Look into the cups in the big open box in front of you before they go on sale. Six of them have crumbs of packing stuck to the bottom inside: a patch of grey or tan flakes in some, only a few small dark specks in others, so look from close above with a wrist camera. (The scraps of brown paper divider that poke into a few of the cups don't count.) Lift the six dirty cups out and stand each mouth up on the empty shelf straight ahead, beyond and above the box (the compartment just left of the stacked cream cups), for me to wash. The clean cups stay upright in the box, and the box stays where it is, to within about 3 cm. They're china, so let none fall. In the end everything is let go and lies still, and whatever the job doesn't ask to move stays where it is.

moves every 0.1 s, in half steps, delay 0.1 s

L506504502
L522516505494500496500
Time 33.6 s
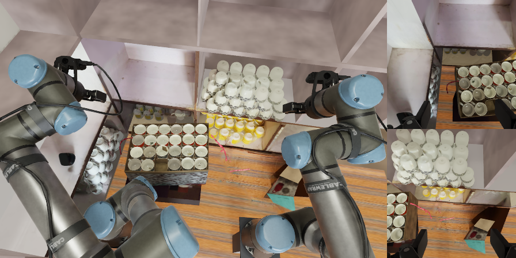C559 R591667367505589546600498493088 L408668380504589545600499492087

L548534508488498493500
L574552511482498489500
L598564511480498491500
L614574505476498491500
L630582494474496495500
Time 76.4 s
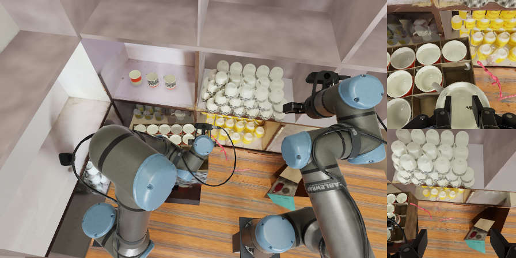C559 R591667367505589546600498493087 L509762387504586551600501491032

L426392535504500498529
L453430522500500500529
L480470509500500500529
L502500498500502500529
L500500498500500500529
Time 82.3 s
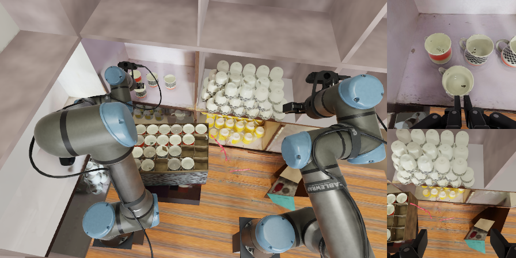C559 R591667367505589546600498493087 L424736454504584555600500493008

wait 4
L502512494
L509540474
L520580447498500500500
L530614415496500500500
L537632386494502502500
L543634360
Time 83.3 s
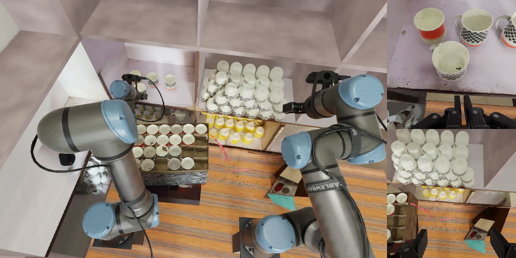C559 R591667367505589546600498493087 L427751443504584553600500493008

L547624342494502502500
L546604336
L541580340494502502500
L533556355
L525534385
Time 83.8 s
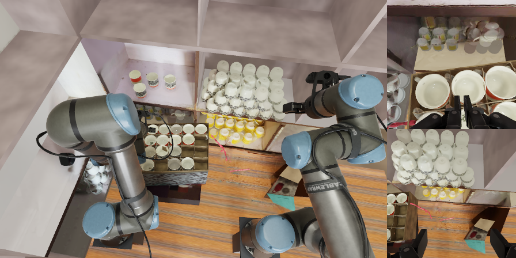C559 R591667367505589546600498493087 L437775408503586550600501492008

L515518427
L509506468
L502502492
hold
hold
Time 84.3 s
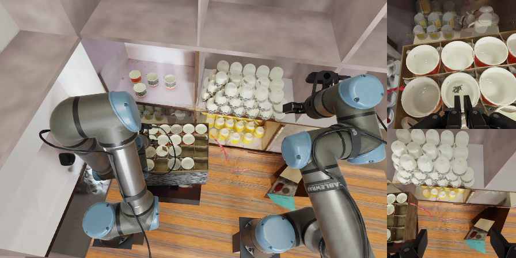C559 R591667367505589546600498493087 L439779396503587550600501491008

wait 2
L502508504
L502514508
L501520512
L499518512
L499520512
L501520512
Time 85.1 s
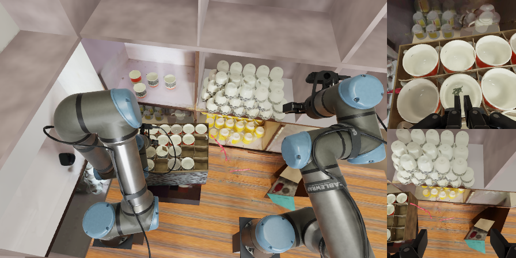C559 R591667367505589546600498493087 L439782398503587550600501491008

L501524514
L501526516
L499518512
L501518512
L501520514
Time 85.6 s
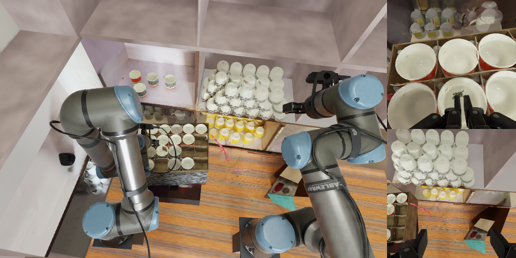C559 R591667367505589546600498493087 L440787400503587550600501491008

L501520512
L500508506498500500540
L500500502498500500540
L500498502500500500540
L500498502502500500539
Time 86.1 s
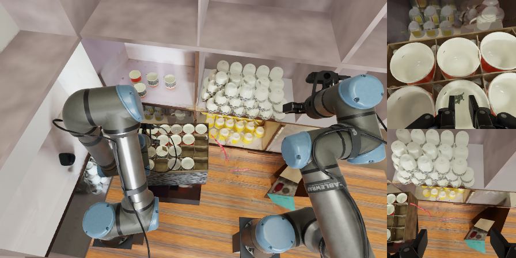C559 R591667367505589546600498493087 L440790402504587549600501491027

L500500500500500500529
L500500500498500500529
L500500500500500500529
L500498502502500500529
L500500500502500500529
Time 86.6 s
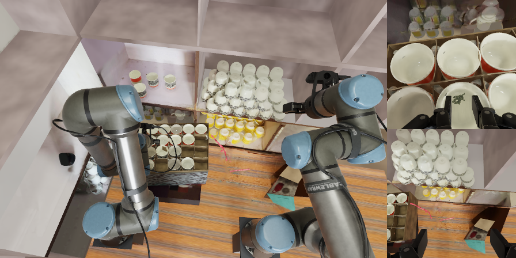C559 R591667367505589546600498493087 L440790402503587549600501491032

L500500498500500500529
L500502498498500500529
L500452502500500500529
L502400508500500500529
L502362510502500500529
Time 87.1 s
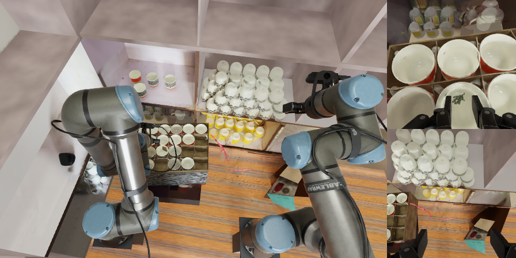C559 R591667367505589546600498493087 L440785402504587549600501491032

L504366510500500500529
L506376538508500498529
L511384567514500497529
L514392583512500497529
L516392583506500498529
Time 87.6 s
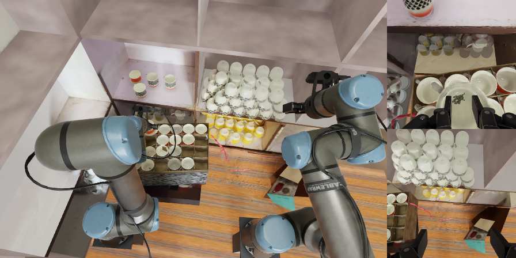C559 R591667367505589546600498493087 L441757410505585553600500491032

L512430553502500500529
L505470522502500500529
L500500500500500500529
L500500500500500500529
L500500502500500500529
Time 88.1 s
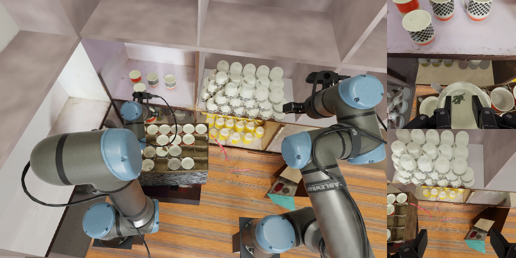C559 R591667367505589546600498493087 L443746418505584554600500491032

L498498502500500500529
L500498502500500500529
L499500514500500500529
L504500548500500500529
L508502594500500500529
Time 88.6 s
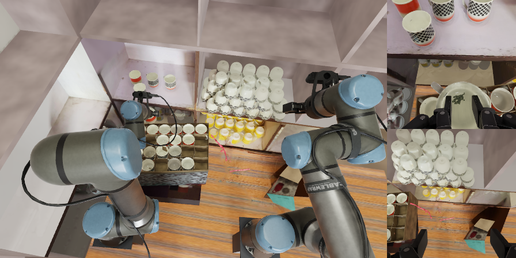C559 R591667367505589546600498493087 L443746420505584554600500491032

L516508633500500500529
L521518653500500500529
L527528655500500500529
L529532644500500500529
L527530615500500500529
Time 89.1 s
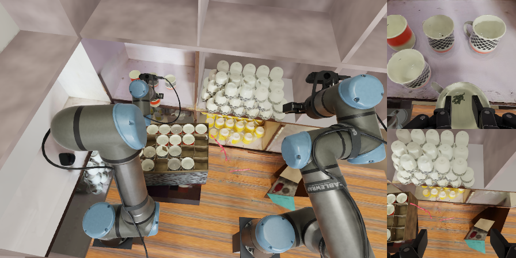C559 R591667367505589546600498493087 L447749451505584555600500491032

L519524573498500500529
L509512530498500500529
L502506506498500500529
L500502500500500500529
L500502500500500500529
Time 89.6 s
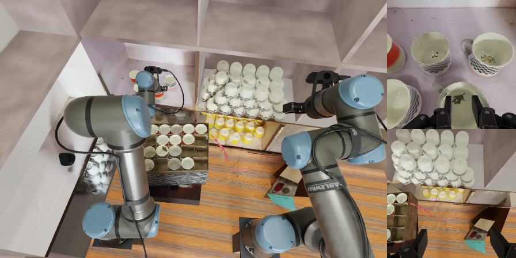C559 R591667367505589546600498493087 L450752463505584554600500491032

L500502500500498500529
L500504498500500500529
L500502500500500500529
L500500500500500500529
L498502500500498500529
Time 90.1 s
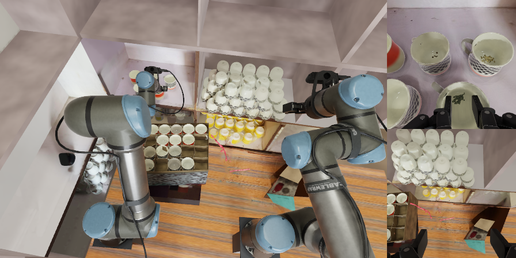C559 R591667367505589546600498493087 L450752463505584554600500491032

L498504500500500500529
L500506500500500500529
L502506500500500500529
L500506500500500500529
L500506500500500500529
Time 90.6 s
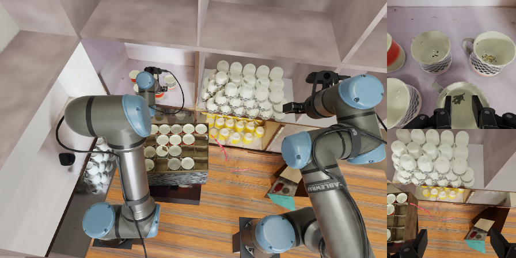C559 R591667367505589546600498493087 L450753464505584554600500491032

L500506498500500500529
L500506498500500500529
L500506498500500500529
L500508500500500500529
L500500500500500500529
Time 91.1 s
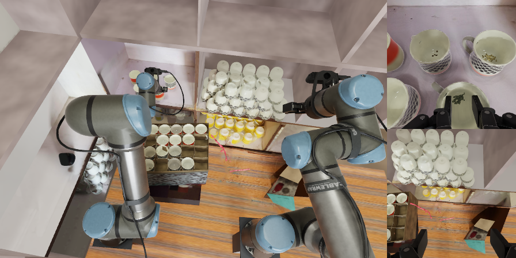C559 R591667367505589546600498493087 L450754464505584555600500491032

L500500500500500500529
L500498500500500500529
L500498500500500500529
L500498500500500500496
hold
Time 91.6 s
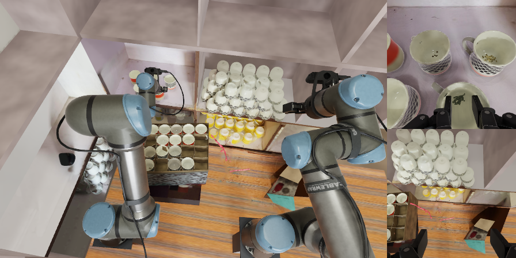C559 R591667367505589546600498493087 L450754464505583555600500491032

hold
L500496500
L500494498500500500479
L500494498500500500480
L497464476500500500481
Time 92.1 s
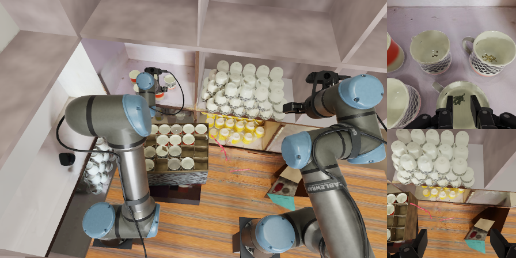C559 R591667367505589546600498493087 L450753464505584555600500491020

L496436456
L493408430500484500500
L492406420500468500500
L493438442500472500500
L497474474500488500500
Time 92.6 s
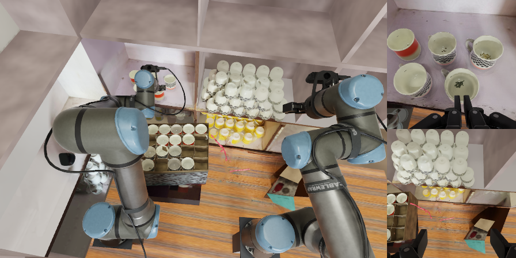C559 R591667367505589546600498493087 L449738452499584555600500502008

hold
hold
hold
hold
hold
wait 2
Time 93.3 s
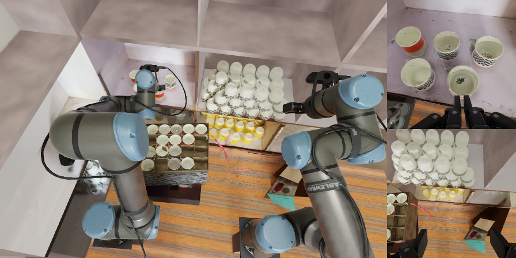C559 R591667367505589546600498493087 L449736450497584555600500505008

hold
L502510490500498500500
L508538462496492498500
L516574419494482498500
L520606373490472498500
L520624333490464500500
L509628300490460502500
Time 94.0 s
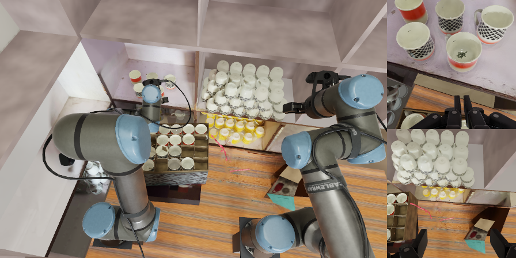C559 R591667367505589546600498493087 L452751433492586550598499518008

L498616280494458502500
L483598269496458504500
L470574272498460506500
L460550290500464508500
L458530322502470506500
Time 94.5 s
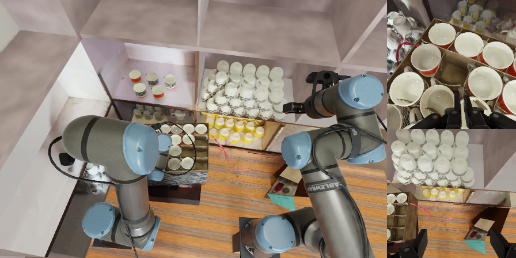C559 R591667367505589546600498493087 L449774383474587541587503548008

L462514364504478506500
L474504417504486504500
L488500463502494502500
L496500492
hold
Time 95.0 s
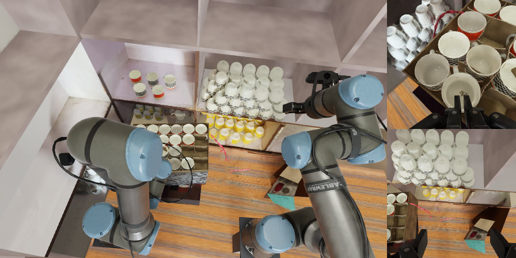C559 R591667367505589546600498493087 L443777359466586539580505560008

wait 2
L496510506
L494520510
L494518508
L494518510
L491520512
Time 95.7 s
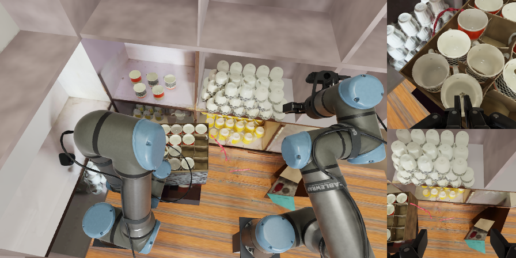C559 R591667367505589546600498493087 L442779360466586538580505560008

L494520510
L494518510
L491522512
L492520510
L494520510
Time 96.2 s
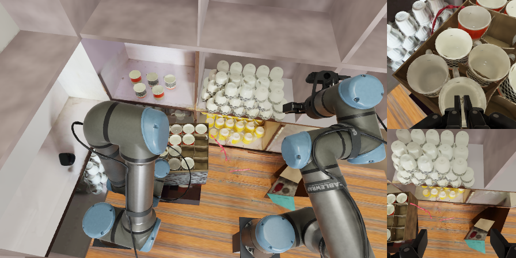C559 R591667367505589546600498493087 L440784362466586538580505560008

L493520512
L494518510
L496508506500500500540
L500500502500500500540
L500500502500500500540
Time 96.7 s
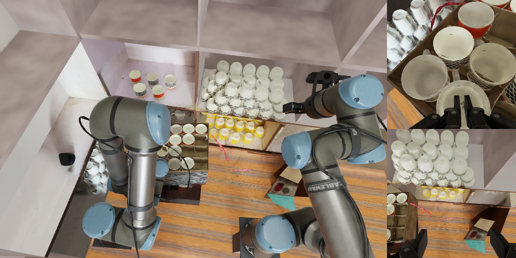C559 R591667367505589546600498493087 L439787364466586538580505560016

L500500500500500500539
L500500502500500500529
L500500502500500500529
L500500500500500500529
L500500500500500500529
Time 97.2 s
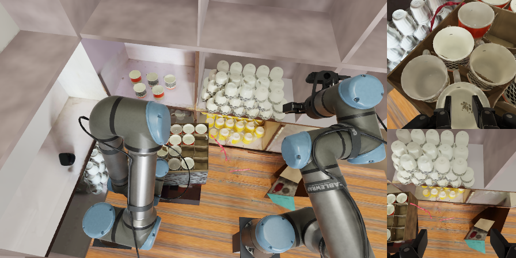C559 R591667367505589546600498493087 L438787364466586538580505560032

L500500500500500500529
L500500500500500500529
L500500500500500500529
L502450502500500500529
L502402506500500500529
L504362510502500500529
L502368508502500500529
L518378537502516498529
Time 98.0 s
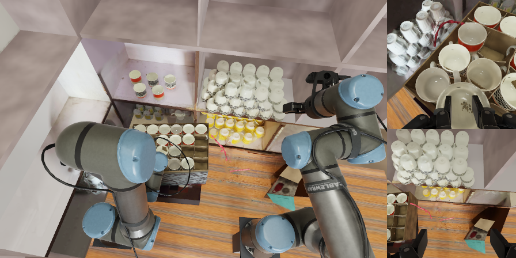C559 R591667367505589546600498493087 L439771365466586538580506560032

L533390562504532498529
L546400582504544498529
L544400580504544498529
L528436551502528498529
L511472523500510500529
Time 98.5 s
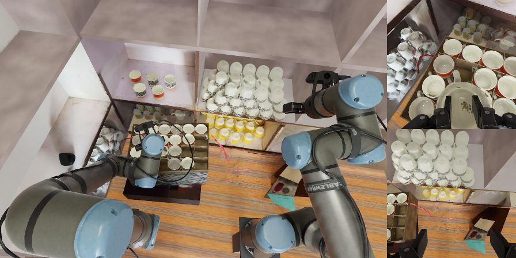C559 R591667367505589546600498493087 L446748377477585547592503540032

L500502500500498500529
L500500500500500500529
L500500500500500500529
L500500498500500500529
L500500500500500500529
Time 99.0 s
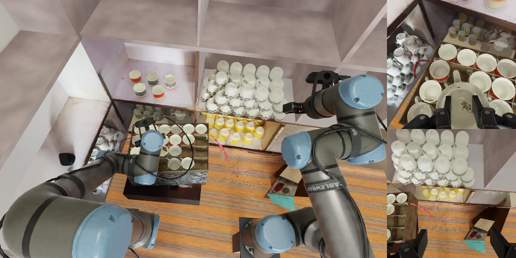C559 R591667367505589546600498493087 L447745380479585548593503536032

L500500500500500500529
L500500500500500500529
L500500500500500500529
L500500502500500500529
L505498514500502500529
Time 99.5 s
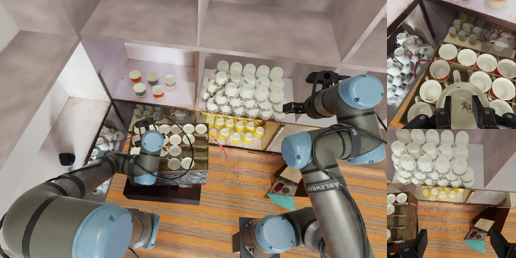C559 R591667367505589546600498493087 L447745380479585548593503536032

L518492549500508500529
L537484600500516498529
L555484649500524498529
L568490685500528496529
L574502708500532498529
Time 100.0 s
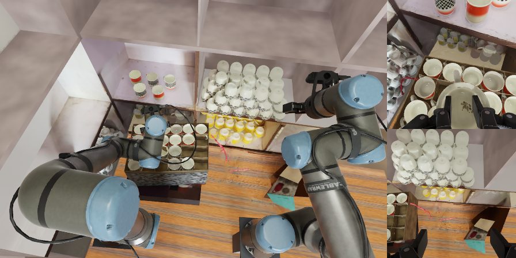C559 R591667367505589546600498493087 L455742400485586550597502525032

L578516716502534498529
L576530710502534498529
L571542689504532498529
L559546661504528498529
L544544622504524500529
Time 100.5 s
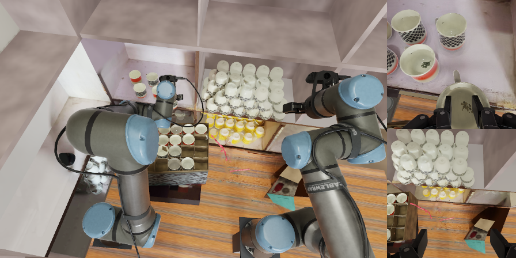C559 R591667367505589546600498493087 L472747446500585553600500500032

L528528577502514500529
L513514533500506500529
L504504506500502500529
L500502498500500500529
L500500500500500500529
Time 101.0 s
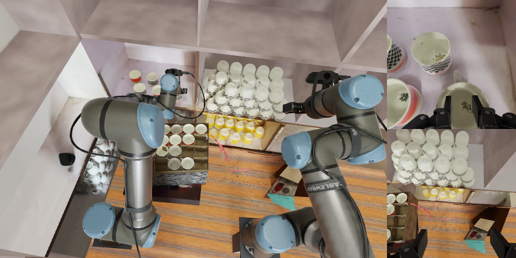C559 R591667367505589546600498493087 L476752459505584554600500491032

L500502500500500500529
L500502500500500500529
L500500500500500500529
L500504498500500500529
L500506498500500500529
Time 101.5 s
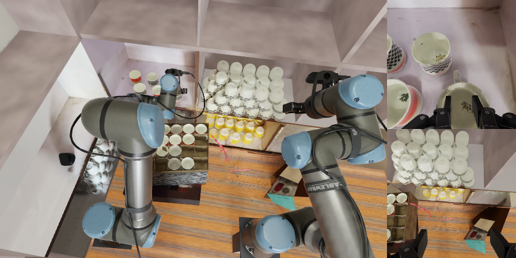C559 R591667367505589546600498493087 L476752459505584554600500491032

L500506500500500500529
L500506500500500500529
L500506500500500500529
L500504500500500500529
L500506500500500500529
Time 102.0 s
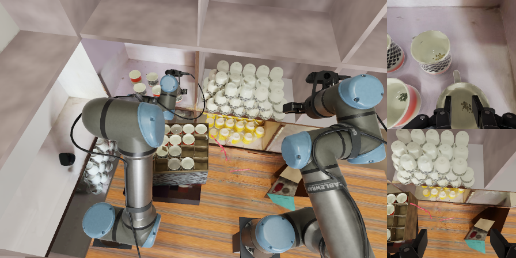C559 R591667367505589546600498493087 L476753459505584554600500491032

L500506500500500500529
L500508500500500500529
L500508500498500500529
L500510498498500500529
L500500500500500500529
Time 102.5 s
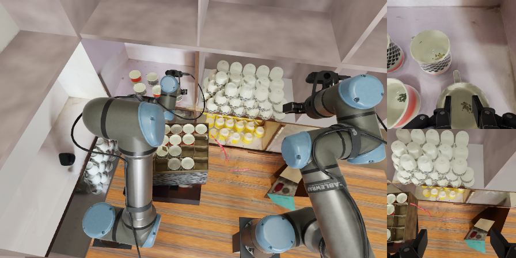C559 R591667367505589546600498493087 L476754460505584555600500491032

L500500500500500500529
L500498500500500500529
L500498500500500500529
L500498500500500500496
hold
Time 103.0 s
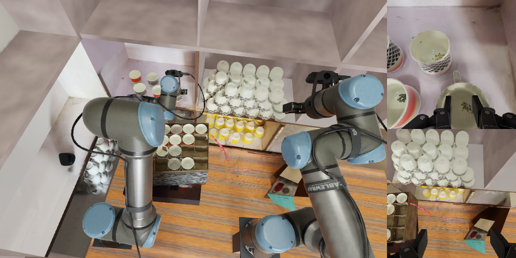C559 R591667367505589546600498493087 L476754460505584555600500491032

hold
L500496500
L500494498500500500479
L500494496500500500480
L497464476500500500481
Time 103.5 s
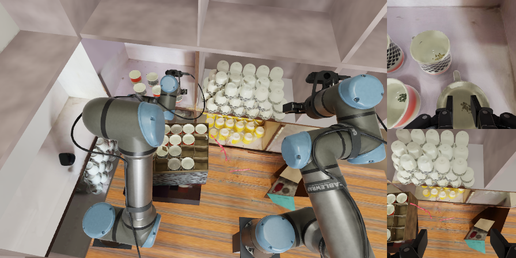C559 R591667367505589546600498493087 L476753460505584555600500491020

L496436456
L479406435500500500540
L463404430500500500540
L449400426500500500540
L449400426500500500540
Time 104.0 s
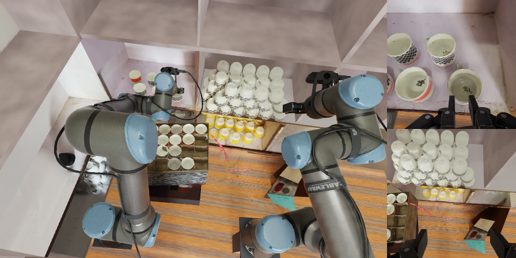C559 R591667367505589546600498493087 L472737448505584554600500491029

L449400424500500500540
L451400426500500500539
L451400426500500500527
L451400426500500500514
L468438452
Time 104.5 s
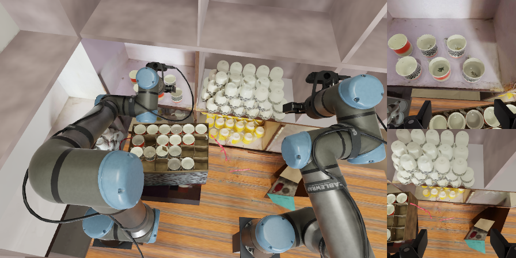C559 R591667367505589546600498493087 L462716433505584554600500491086

L487474479
hold
hold
hold
hold
